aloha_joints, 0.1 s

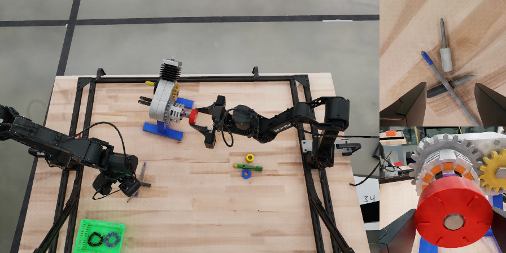R joints -14 106 36 61 2 0, 126 -13 154, 28 95 -15, 96 -29 0, 58. L joints -13 75 37 -36 10 117, -86 231 71, -22 -23 -95, 64 70 -32, 39. Camera -276 -16 1053, 38 2 -92, 0 -100 -3
[-0.224, 1.315, 0.638, -0.620, 0.173, 2.042, 0.48, -0.252, 1.855, 0.622, 1.067, 0.034, -0.006, 0.72]

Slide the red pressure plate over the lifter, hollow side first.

[-0.224, 1.315, 0.638, -0.620, 0.173, 2.042, 0.48, -0.253, 1.867, 0.646, 1.057, 0.033, -0.002, 0.58]
